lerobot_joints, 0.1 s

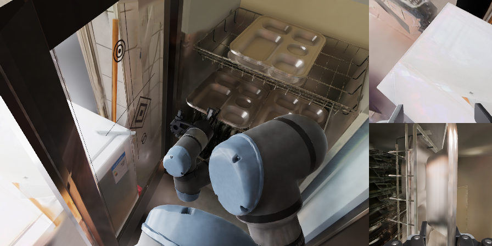R joints 111 -43 106 -220 -147 -70, 649 -151 336, 77 -60 -22, 17 -13 98, 31. L joints -23 -66 -103 -88 64 63, 373 537 612, 48 1 -88, 0 -100 -1, 87. Camera 26 119 1019, 64 -16 -75, -15 -98 8
{"right_j1.pos": 111.3, "right_j2.pos": -43.1, "right_j3.pos": 106.4, "right_j4.pos": -219.8, "right_j5.pos": -147.2, "right_j6.pos": -70.5, "right_grip.pos": 36, "left_j1.pos": -23.0, "left_j2.pos": -65.5, "left_j3.pos": -103.3, "left_j4.pos": -88.2, "left_j5.pos": 63.9, "left_j6.pos": 63.4, "left_grip.pos": 99}

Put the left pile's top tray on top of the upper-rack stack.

{"right_j1.pos": 111.3, "right_j2.pos": -49.2, "right_j3.pos": 107.6, "right_j4.pos": -213.7, "right_j5.pos": -146.9, "right_j6.pos": -69.3, "right_grip.pos": 0, "left_j1.pos": -23.0, "left_j2.pos": -65.5, "left_j3.pos": -103.3, "left_j4.pos": -88.2, "left_j5.pos": 63.9, "left_j6.pos": 63.4, "left_grip.pos": 99}
